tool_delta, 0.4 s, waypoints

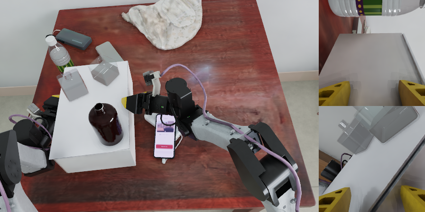R -140 671 432, -95 12 28, 27 74 61, 55. L -382 735 470, 27 8 96, 0 -100 9, 53. Camera 847, -6 86 52, 100 6 0

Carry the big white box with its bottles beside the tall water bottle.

R492482514508507491499 L475473498503488498503
